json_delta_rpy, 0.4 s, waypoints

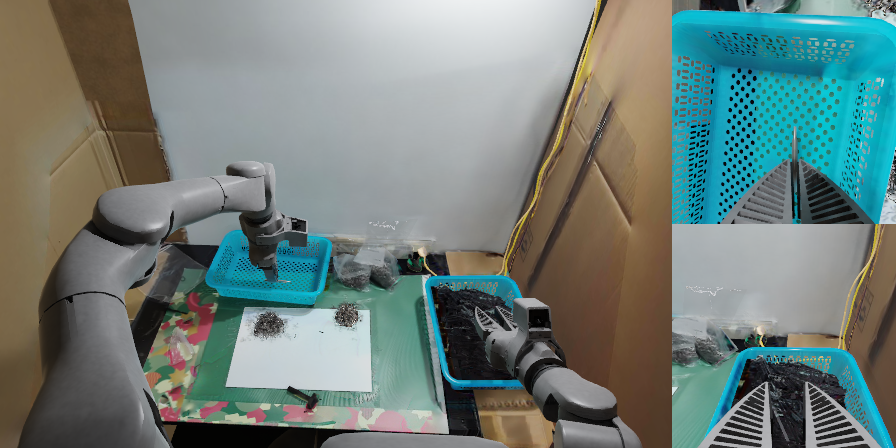R 495 -229 145, 88 9 -47, 9 -100 -1, 31. L 668 235 43, 19 0 -98, -98 -7 -19, 4. Camera -108 47 878, 76 4 -65, 5 -100 0

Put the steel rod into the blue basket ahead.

{"right": {"rotation": {"roll": 0.1, "pitch": 0.0, "yaw": 0.0}}, "left": {"position": {"x": 2.5, "y": -1.3, "z": -8.2}, "rotation": {"roll": -0.1, "pitch": -0.2, "yaw": 0.0}, "grip": 0.00}}
